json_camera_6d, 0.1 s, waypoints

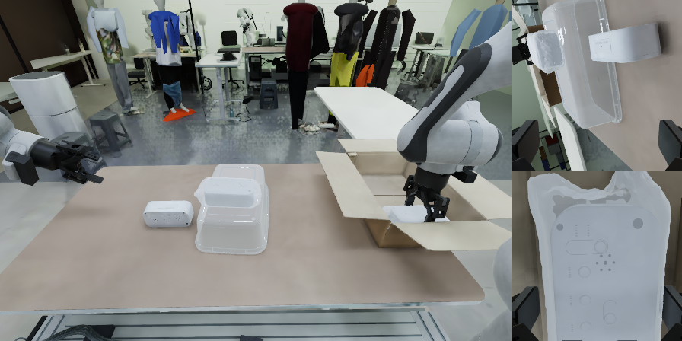R 479 129 707, 1 89 45, 2 45 -89, 85. L -456 1 696, 92 32 23, -39 63 67, 85. Camera 556, -1 -83 -56
{"right": {"position": [0.479, 0.129, 0.707], "rotation": [1.000, -0.017, 0.011, 0.017, 0.450, -0.893], "gripper": 0.085}, "left": {"position": [-0.456, 0.001, 0.696], "rotation": [-0.066, 0.702, -0.709, -0.392, 0.635, 0.666], "gripper": 0.085}}

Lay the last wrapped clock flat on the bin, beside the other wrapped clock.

{"right": {"position": [0.479, 0.130, 0.708], "rotation": [1.000, -0.019, 0.010, 0.018, 0.456, -0.890], "gripper": 0.040}, "left": {"position": [-0.456, 0.001, 0.696], "rotation": [-0.071, 0.707, -0.704, -0.394, 0.628, 0.671], "gripper": 0.085}}
